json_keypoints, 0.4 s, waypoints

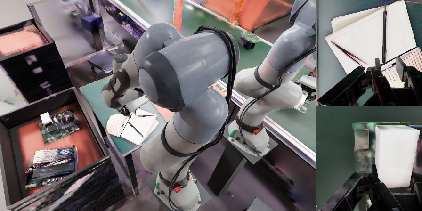R -58 -578 111, 1 5 -100, 96 26 2, 44. L 353 222 119, -1 -1 -100, -13 99 -1, 30. Camera -248 475 940, 53 -37 -76, -56 -83 0
{"right": {"points": [-59.5, -583.9, 231.3, -89.1, -586.8, 110.8, -27.6, -570.1, 112.1]}, "left": {"points": [354.0, 223.1, 238.8, 349.5, 246.9, 118.6, 356.3, 197.0, 119.0]}}

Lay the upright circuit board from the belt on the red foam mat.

{"right": {"points": [13.8, -588.5, 268.7, 3.2, -592.5, 148.7, 24.6, -583.7, 148.8]}, "left": {"points": [344.9, 225.2, 271.9, 340.9, 249.3, 151.8, 347.2, 200.2, 152.0]}}
